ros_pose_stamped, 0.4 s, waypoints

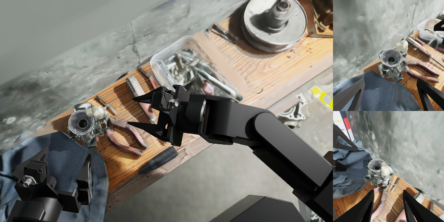R 539 -18 115, 66 67 -34, 72 -70 2, 44. L 541 138 102, 64 -59 -49, -68 -73 -1, 81. Camera 391 10 691, 20 -13 -97, -55 -84 0
right_pose: {position: {x: 0.5389, y: -0.0179, z: 0.1147}, orientation: {x: -0.753, y: -0.324, z: -0.530, w: 0.217}}
right_gripper: {position: 0.0442}
left_pose: {position: {x: 0.5405, y: 0.1384, z: 0.1020}, orientation: {x: 0.802, y: -0.317, z: 0.473, w: 0.182}}
left_gripper: {position: 0.0807}

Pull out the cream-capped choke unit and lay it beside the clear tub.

right_pose: {position: {x: 0.5628, y: 0.0201, z: 0.1014}, orientation: {x: -0.733, y: -0.371, z: -0.509, w: 0.257}}
right_gripper: {position: 0.0410}
left_pose: {position: {x: 0.5653, y: 0.1220, z: 0.0907}, orientation: {x: 0.784, y: -0.391, z: 0.432, w: 0.215}}
left_gripper: {position: 0.0760}
